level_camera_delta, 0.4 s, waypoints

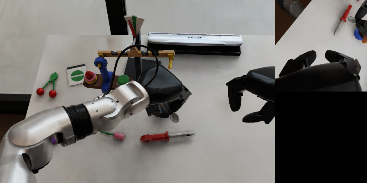R 192 590 286, -34 91 -24, -58 0 82, 18, tips -13 65 124, -12 91 122, -48 37 56. L 46 643 320, 21 95 -23, 87 -8 49, 8, tips 19 78 119, 23 92 124, 51 42 48. Camera 708, -3 87 50, 100 4 0

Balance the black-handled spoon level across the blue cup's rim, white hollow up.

R501499501501501501506t500501500i500498500 L497506521506497512492t500500500i500500500m500500500
